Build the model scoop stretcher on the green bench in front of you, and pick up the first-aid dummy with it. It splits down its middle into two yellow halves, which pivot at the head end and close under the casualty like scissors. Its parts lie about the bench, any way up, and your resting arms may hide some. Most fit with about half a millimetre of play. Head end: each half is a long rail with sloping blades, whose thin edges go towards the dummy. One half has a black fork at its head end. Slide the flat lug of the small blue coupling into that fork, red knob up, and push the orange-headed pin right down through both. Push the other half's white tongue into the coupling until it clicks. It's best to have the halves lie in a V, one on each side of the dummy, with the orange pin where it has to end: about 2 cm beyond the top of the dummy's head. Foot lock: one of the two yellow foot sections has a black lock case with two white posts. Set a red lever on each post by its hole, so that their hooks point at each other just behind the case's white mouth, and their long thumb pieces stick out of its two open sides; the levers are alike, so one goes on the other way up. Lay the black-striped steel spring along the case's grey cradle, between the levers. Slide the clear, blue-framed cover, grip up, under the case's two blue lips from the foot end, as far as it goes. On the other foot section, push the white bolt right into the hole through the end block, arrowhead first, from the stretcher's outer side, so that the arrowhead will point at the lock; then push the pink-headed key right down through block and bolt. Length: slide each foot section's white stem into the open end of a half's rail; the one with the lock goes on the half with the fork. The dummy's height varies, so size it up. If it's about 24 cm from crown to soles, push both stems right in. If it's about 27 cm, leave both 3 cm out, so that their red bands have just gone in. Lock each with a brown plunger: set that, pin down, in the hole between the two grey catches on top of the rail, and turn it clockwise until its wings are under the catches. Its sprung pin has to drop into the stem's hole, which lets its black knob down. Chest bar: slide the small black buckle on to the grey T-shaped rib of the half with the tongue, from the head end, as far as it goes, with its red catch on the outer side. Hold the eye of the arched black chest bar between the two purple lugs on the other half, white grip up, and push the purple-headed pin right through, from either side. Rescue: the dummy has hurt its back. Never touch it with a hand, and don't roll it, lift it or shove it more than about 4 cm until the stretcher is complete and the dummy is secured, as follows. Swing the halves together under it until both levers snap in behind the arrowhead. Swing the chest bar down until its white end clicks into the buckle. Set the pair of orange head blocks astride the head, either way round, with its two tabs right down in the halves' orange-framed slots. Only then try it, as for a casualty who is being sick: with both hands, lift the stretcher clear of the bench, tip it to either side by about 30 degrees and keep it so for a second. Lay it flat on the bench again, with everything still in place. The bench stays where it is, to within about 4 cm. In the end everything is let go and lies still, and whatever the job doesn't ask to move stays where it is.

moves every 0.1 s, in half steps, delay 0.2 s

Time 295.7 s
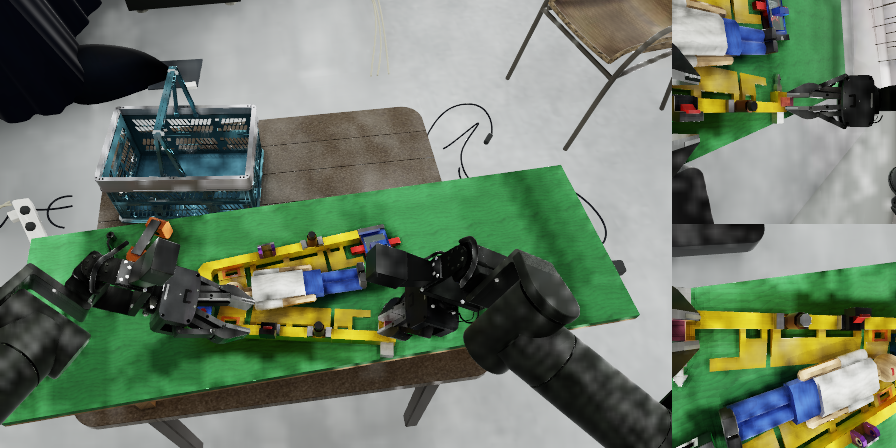C556 R521690331449586502504500600016e599646266 L472679329586550497497500400037e412617254

L511484542497458506500
L526486553497452508500
L534488564494446509500
L544490570494444509500
L549490573497446508500
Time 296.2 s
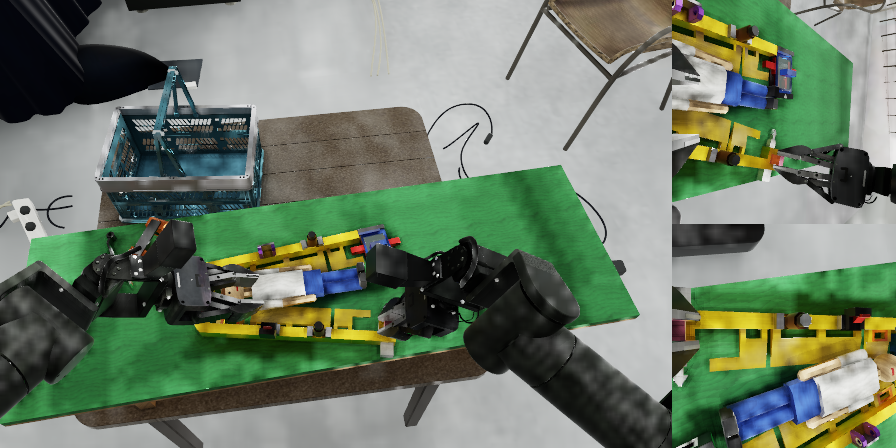C556 R521690331449586502504500600016e599646266 L475677340580555525532498405037e407613251

L553494571497446508500
L553496571495446507500
L547500558495452505500
L540502551497458506500
L527510535497470504500
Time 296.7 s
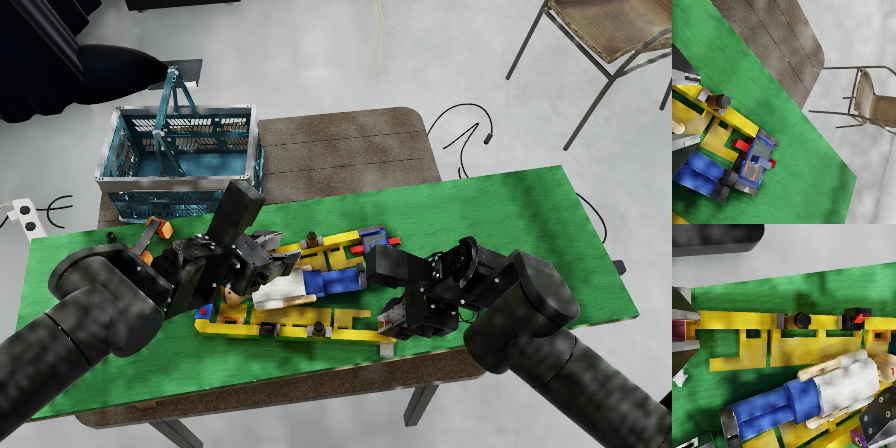C556 R521690331449586502504500600016e599646266 L486676359553562558575499433037e413615257

L522512526498484500500
L506512513498492500500
L499506504
L496502501
L496502501
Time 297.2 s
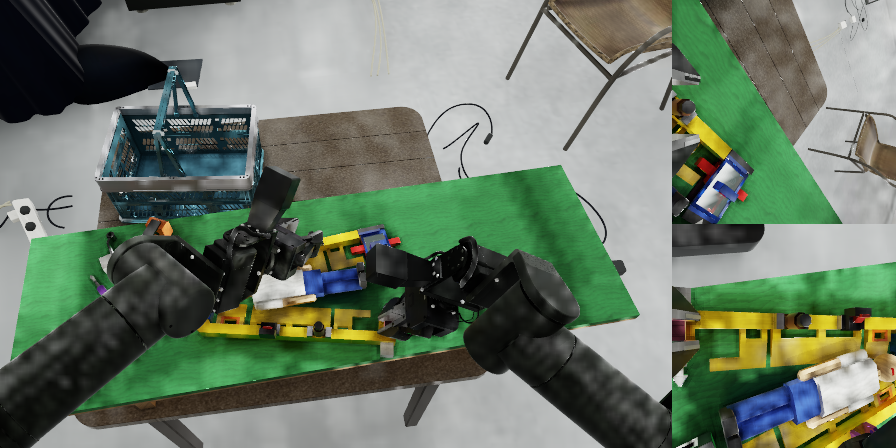C556 R521690331449586502504500600016e599646266 L492678366540564566586500449037e422619263

L496502501
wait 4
L503518505
L507538509
L512546514
L516544517
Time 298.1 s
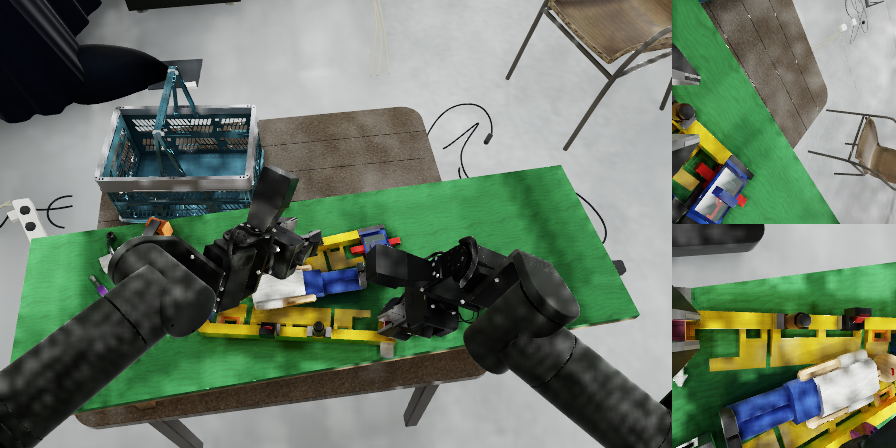C556 R521690331449586502504500600016e599646266 L492680367539564566586500449037e423620263

L516528517
L514520512
L507510507500500500463
L504506503500500500463
L502502500500500500474
